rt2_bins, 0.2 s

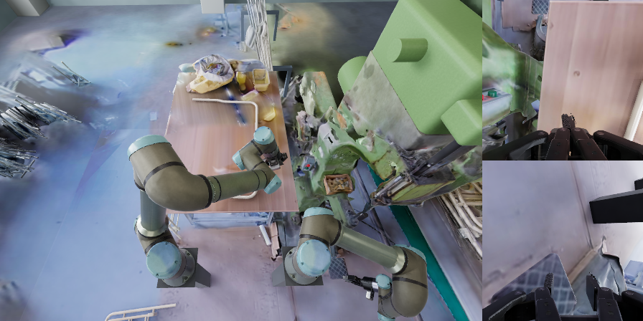R -14 -700 -528, 26 65 -71, 27 66 71, 40. L 461 -201 159, 13 -32 -94, -12 93 -33, 0. Camera -132 -12 1122, 54 0 -84, -1 -100 -1

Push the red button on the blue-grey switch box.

0 128 128 128 128 128 128 139 102 112 147 113 123 137 254
